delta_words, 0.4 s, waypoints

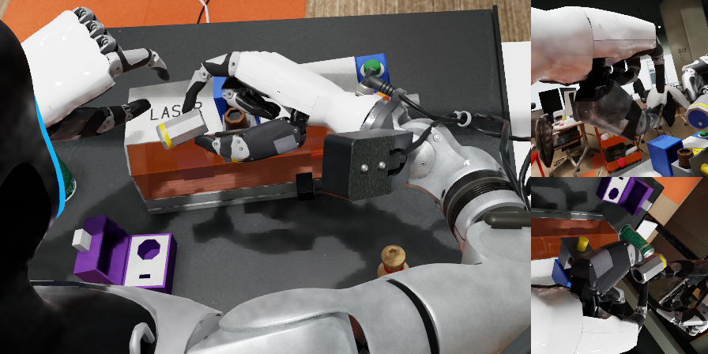R -149 500 420, -94 32 -12, -30 -59 75, 24, tips 10 84 183, 0 124 182, -11 83 117, -28 85 117, -46 87 119. L -187 485 454, 61 68 40, -66 72 -22, 32, tips 6 -79 184, -4 -128 181, -16 -83 118, -33 -83 117, -51 -87 118. Camera 740, -13 81 57, 99 16 0

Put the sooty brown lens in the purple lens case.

R right 42 down 17 near 25 tipaway 16 ccw 4 tipright 21 close 24t500500500m500500500 L right 34 down 36 away 25 tipaway 2 cw 5 tipleft 28 open 6t500499500i500500500r500500500l500500500
